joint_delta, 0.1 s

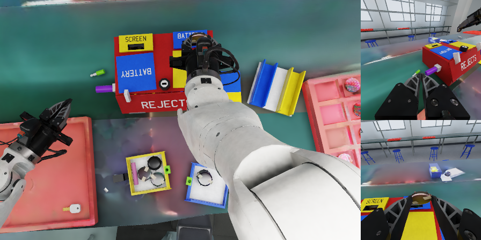R joints 36 -110 -74 -97 -164 -34 -12, 563 -11 195, 84 5 -55, 2 -100 -6, 39. L joints -33 9 73 -101 -67 -16 -14, 414 347 127, 80 -45 -41, -49 -87 0, 0. Camera 301 -1 868, 9 5 -99, 0 -100 -5

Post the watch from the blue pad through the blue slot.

R487481488517493499493486
